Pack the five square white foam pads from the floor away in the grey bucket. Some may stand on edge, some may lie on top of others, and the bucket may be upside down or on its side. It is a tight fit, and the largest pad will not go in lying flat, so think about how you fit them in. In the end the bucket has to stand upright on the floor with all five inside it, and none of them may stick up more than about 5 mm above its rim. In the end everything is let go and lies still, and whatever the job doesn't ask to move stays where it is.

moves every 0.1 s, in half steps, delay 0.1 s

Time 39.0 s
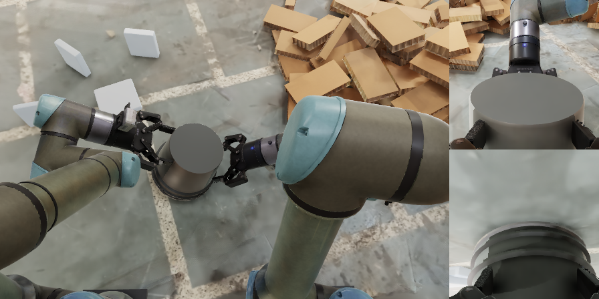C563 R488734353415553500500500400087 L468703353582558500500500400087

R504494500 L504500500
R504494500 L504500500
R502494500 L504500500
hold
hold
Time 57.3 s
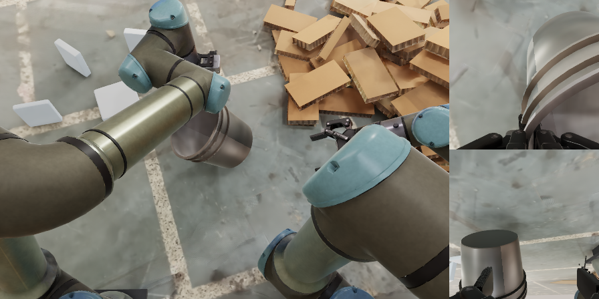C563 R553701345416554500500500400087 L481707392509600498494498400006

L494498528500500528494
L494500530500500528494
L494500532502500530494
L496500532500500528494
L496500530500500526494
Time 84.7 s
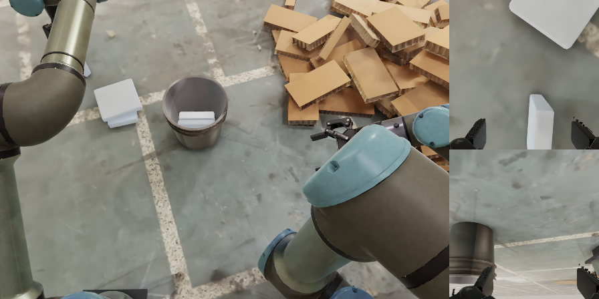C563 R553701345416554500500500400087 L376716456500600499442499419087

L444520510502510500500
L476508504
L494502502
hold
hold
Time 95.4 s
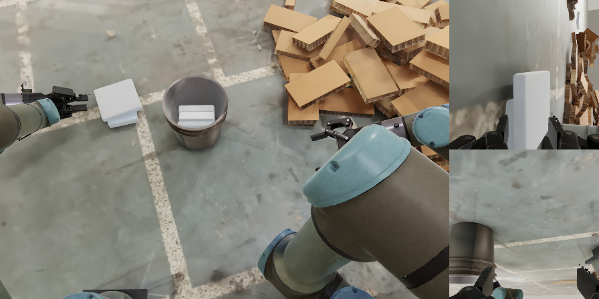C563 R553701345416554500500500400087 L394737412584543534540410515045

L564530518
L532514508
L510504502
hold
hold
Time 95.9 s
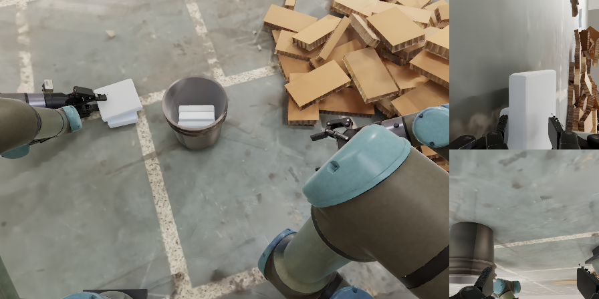C563 R553701345416554500500500400087 L402740415584543534540410515045

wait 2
L500488500500500498493
L498476498500500498493
L500464500500500500485
L500460500500500500491
L504462502500500500463
L506464502500500500471
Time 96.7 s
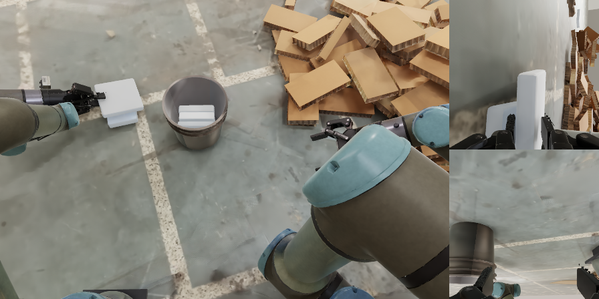C563 R553701345416554500500500400087 L402734415584542533539409516029

L506472504500500500471
L506478502500500500481
L504474502502504504483
L502466502502506508483
L500444500504514516483
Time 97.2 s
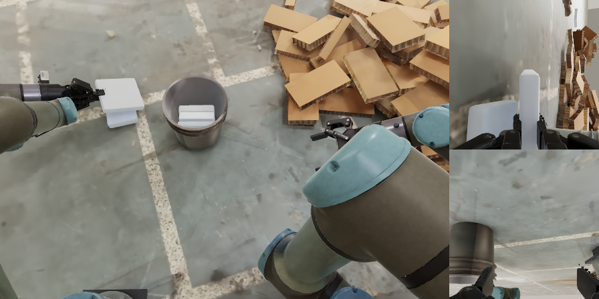C563 R553701345416554500500500400087 L403729415584544532541410515017

L500426500506518520490
L508414498508526528490
L516422496508528530490
L528432492508530532490
L532440490510530532490
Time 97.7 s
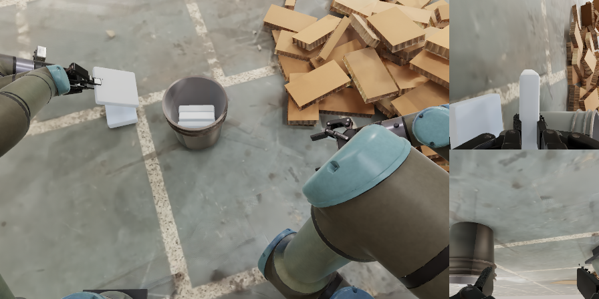C563 R553701345416554500500500400087 L406713414578559519560420501017

L538446488510530534490
L538448488510530534490
L540448488508530532490
L538448490508530532490
L540446490508530532490
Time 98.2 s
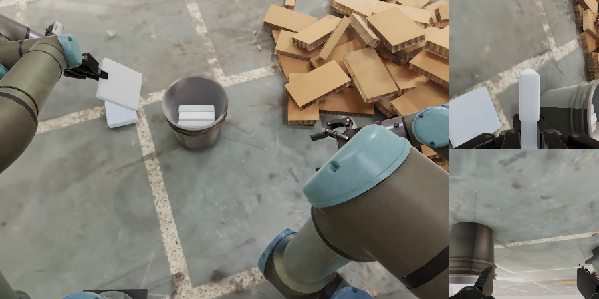C563 R553701345416554500500500400087 L415702411563577506577439480017

L538448488508530534490
L538448488508532534490
L538448488508532534490
L540446490508530532490
L540446488510530532490
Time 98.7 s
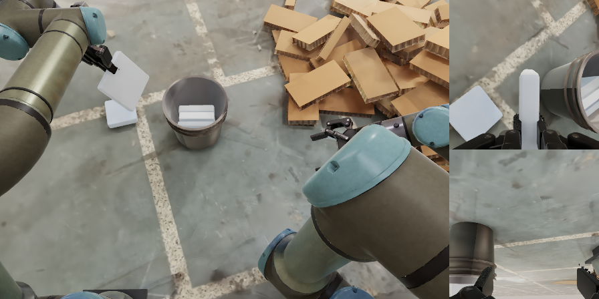C563 R553701345416554500500500400087 L424691408540591498582463457017

L540446488510530532490
L538448488508532532490
L538448490508530532490
L538448490508530532490
L538446490508530532490
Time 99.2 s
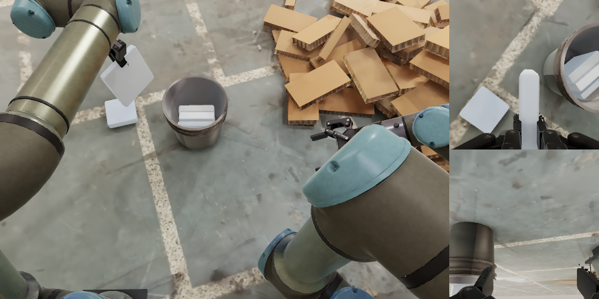C563 R553701345416554500500500400087 L433680406515599497575487436017

L538446490508532534490
L524464492506520522490
L512482496504508508490
L500496500
hold
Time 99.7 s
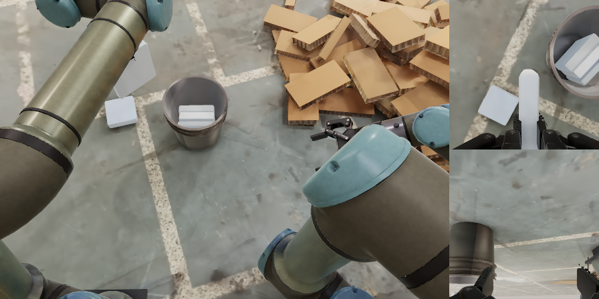C563 R553701345416554500500500400087 L438674404500600500567500426017

hold
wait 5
L518500500500510500490
L566504502504534502490
L626510501508564504490
L670514495510586506490
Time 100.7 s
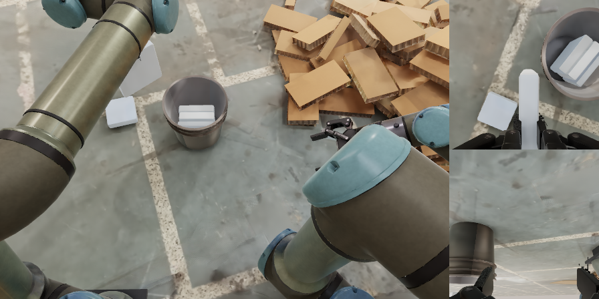C563 R553701345416554500500500400087 L448674404500600502552502414017

L682514485510592506490
L664512479510582504490
L612510481508554502490
L550502490504524502490
L512500496500506502490
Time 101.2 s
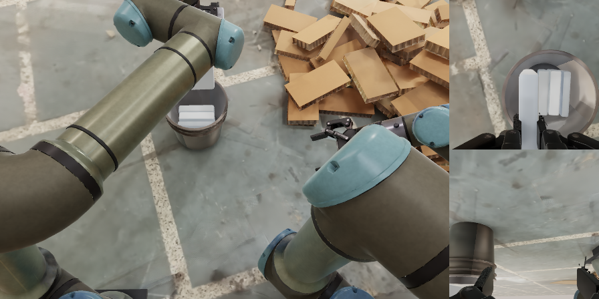C563 R553701345416554500500500400087 L479677401500600510500510400017

hold
hold
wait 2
L502512500
L502524498502500500490
L500534496
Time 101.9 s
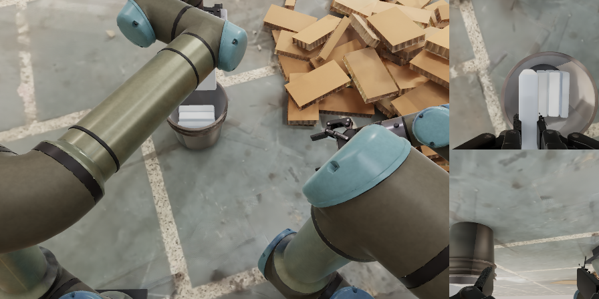C563 R553701345416554500500500400087 L479677401499600509500509400017

L500536496
L498532496
L500534496
L500522496
L500522498502500500490
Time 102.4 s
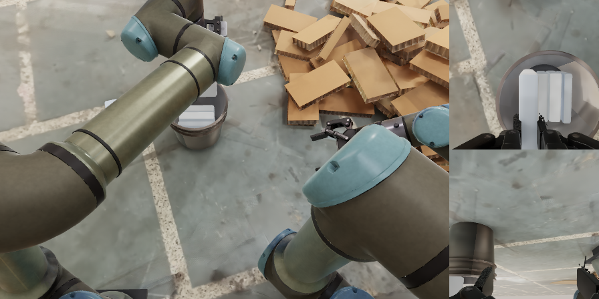C563 R553701345416554500500500400087 L479685400500599510500510401017

L498526496
L498534496
L500532496
L500534496502500500490
L500536494
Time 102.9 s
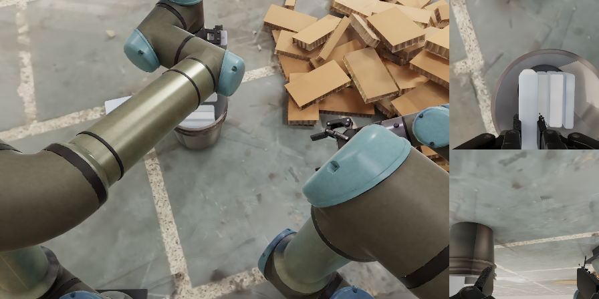C563 R553701345416554500500500400087 L479691399500599511500511401017

L500534494
L500532496
L500532496502500500490
L500534496
L500534496
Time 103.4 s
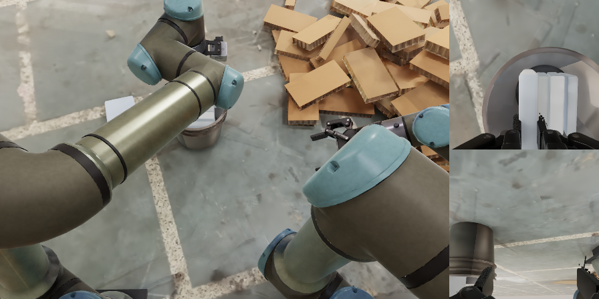C563 R553701345416554500500500400087 L479698398500599513500513401017

L498534496
L498536496502498502490
L498528496
L500526496
L500528496
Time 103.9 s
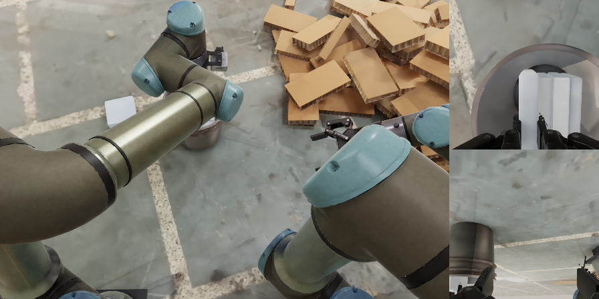C563 R553701345416554500500500400087 L479705398499599514500514401017

L500534494
L500536494502500500490
L500532496
L500532496
L498532496
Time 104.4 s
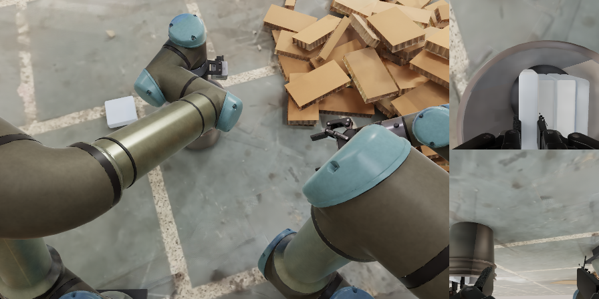C563 R553701345416554500500500400087 L479712397500599515500515401017

L498532494
L498524496
L500518498
L500510498
L500506498
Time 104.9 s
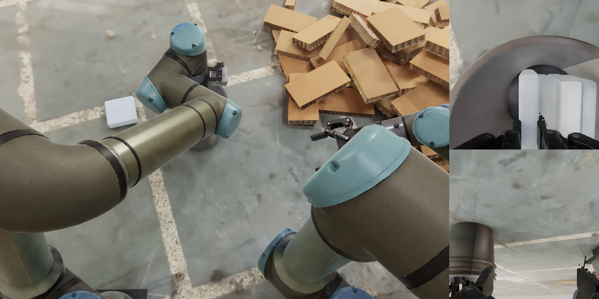C563 R553701345416554500500500400087 L479717396500599515500515401017

L498502498502500500514
L498502500502500500511
L498500500502500500511
hold
hold
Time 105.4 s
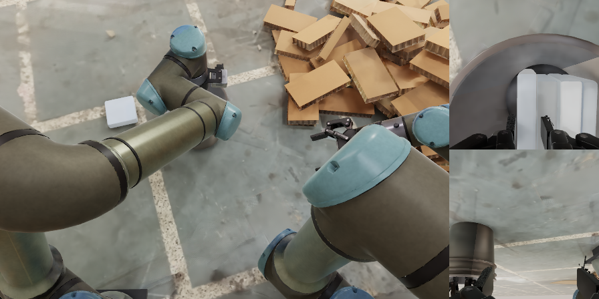C563 R553701345416554500500500400087 L479718396499599516500516401028

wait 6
L498460494
L494420488
L464402498
L434416510
L412430521500500500540
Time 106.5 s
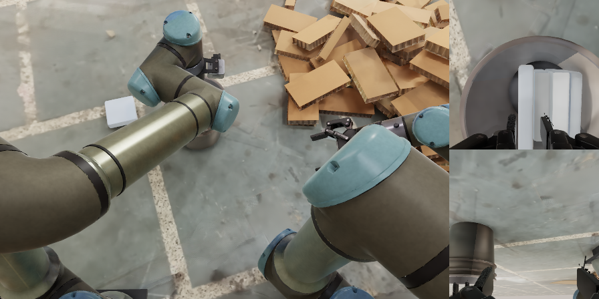C563 R553701345416554500500500400087 L473703396499599516500516401028

L410434521500500500540
L410436521500500500540
L408436521500500500540
L444460514500500500531
L476484508500500500518
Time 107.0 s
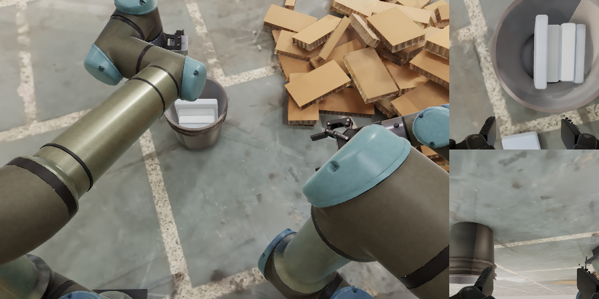C563 R553701345416554500500500400087 L453689400499599516500516401083

L502500500500500500505
L500500500
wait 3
L484518510496498500500
L442568532484490500500
L386636555472480498500
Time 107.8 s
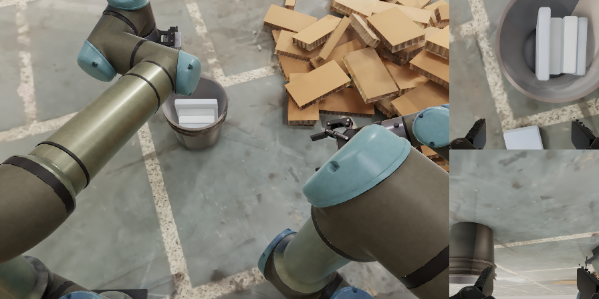C563 R553701345416554500500500400087 L452691401499599514501514401087

L340690559462472496500
L320710543462470494500
L334694521466474492500
L384636505476482494500
L446564500488492496500
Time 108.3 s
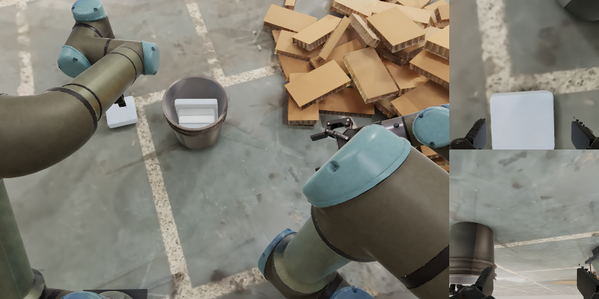C563 R553701345416554500500500400087 L414734411503599486522486404087

L488516500
hold
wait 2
L502528500
L502576502
L502596500
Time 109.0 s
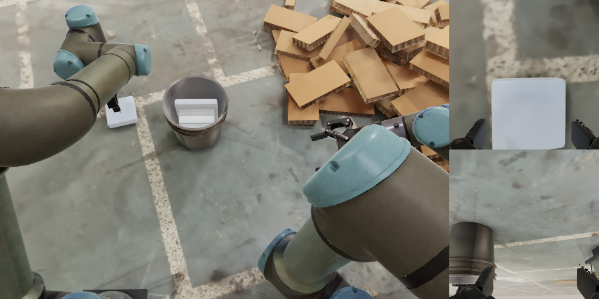C563 R553701345416554500500500400087 L413741411504599485523485404087

L502562498
L502520498
hold
hold
hold
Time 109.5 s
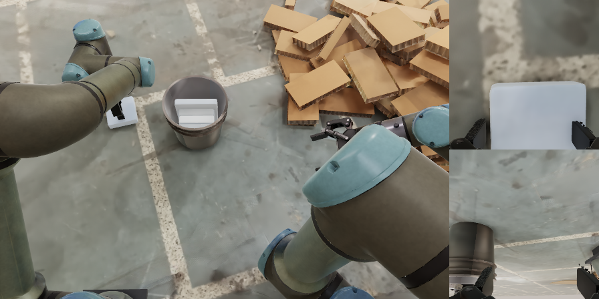C563 R553701345416554500500500400087 L413749411504599485523484404087

hold
L502498494498498500491
L502494488496498500491
L504490482510500504490
L504488482526500506500
L504482480538500510500
L504482482538500510500
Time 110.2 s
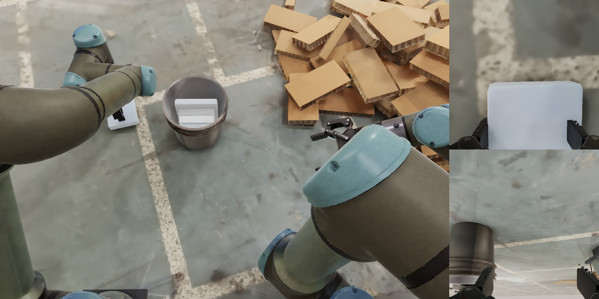C563 R553701345416554500500500400087 L414746408501600498524498403078

L504480482538500510500
L504480482538500510500
L502480482538500510494
L502480482538500510495
L502480484538500510493
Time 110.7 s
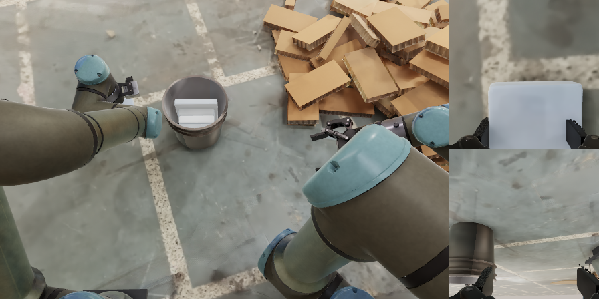C563 R553701345416554500500500400087 L415741405493595530523530408076

L504482482538500510494
L504484480536500510495
L504484480536500510500
L504486480536500510495
L504486480536500510500
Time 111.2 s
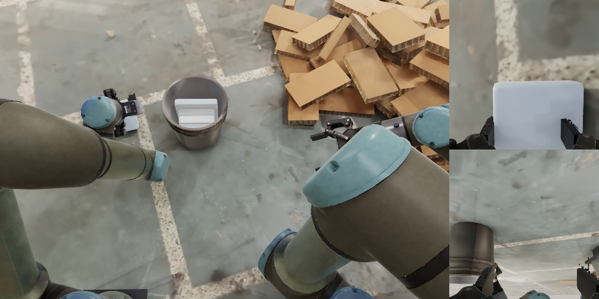C563 R553701345416554500500500400087 L416737402487583555520556420069

L504488478534500510493
L504488478534500510500
L504488478534500508493
L504490476532500508500
L506494472518500506500
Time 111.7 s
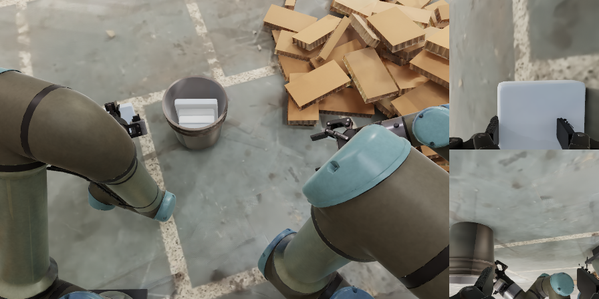C563 R553701345416554500500500400087 L417733397482560578515580442059

L508496470506500504500
L508496468
L504496478
L504500478
L506500476
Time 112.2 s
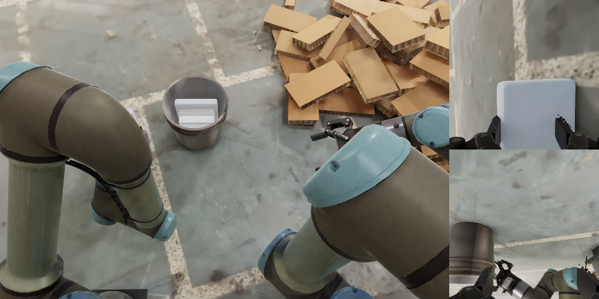C563 R553701345416554500500500400087 L418733391481558579514582444059

L508500468
L504500480
L500478498500500500507
L496458510500500500507
L496462512486500496507
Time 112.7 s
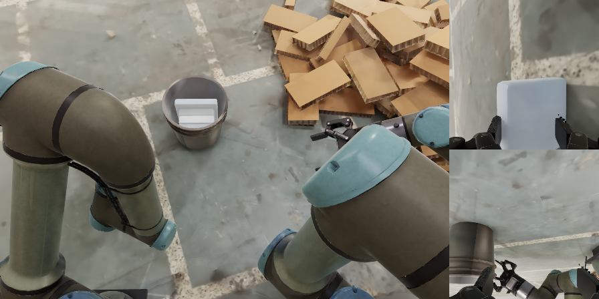C563 R553701345416554500500500400087 L419731387481558579514581443062

L498484508470500492500
L498496508462500488500
L500498506462500488500
L498498506460500490500
L500498506460498490500
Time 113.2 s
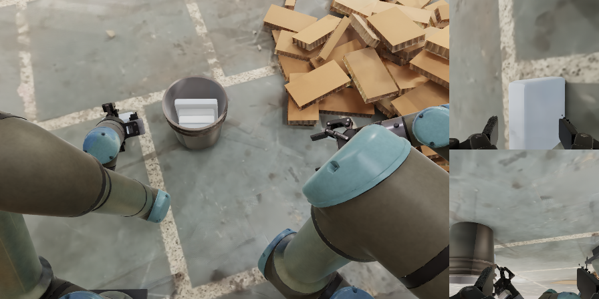C563 R553701345416554500500500400087 L419729389486579559518561423066

L498496508460498490500
L498498506462500490500
L498496506460500490500
L498498506460500490500
L498496506460500488500
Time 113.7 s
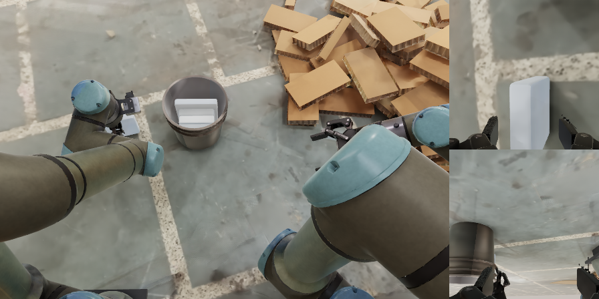C563 R553701345416554500500500400087 L419729390492595530523531408066

L498498504462500488500
L498498502460500490460
L500498500460500490460
L500498500474500494460
L500498500490500496460
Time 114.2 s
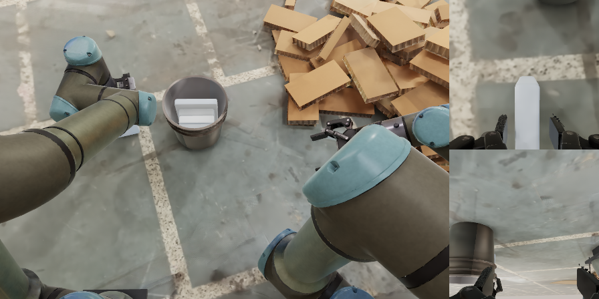C563 R553701345416554500500500400087 L419728390500600500524500403030

L498498502500500500470
L498498502502500500476
L504460502502502500479
L508422502500504500479
L524392504500510500479
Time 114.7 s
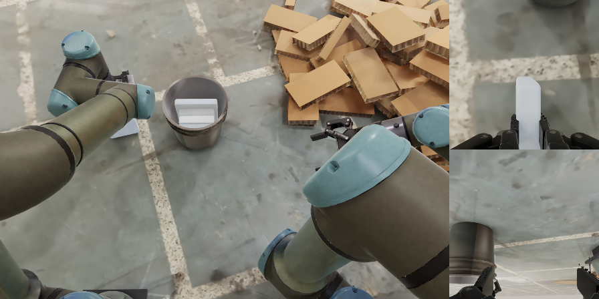C563 R553701345416554500500500400087 L419723390500600500523499403021

L536396504500514500490
L546398504502518500490
L544400504502518500490
L544400504502518500490
L544400504500518500490
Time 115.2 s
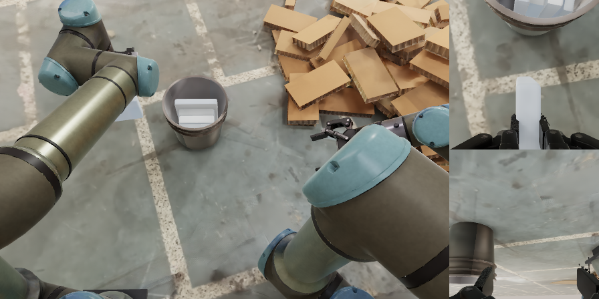C563 R553701345416554500500500400087 L427702390500600500512500401021

L544400504500518500490
L544400502500518500490
L528436502502510500490
L512470502
hold
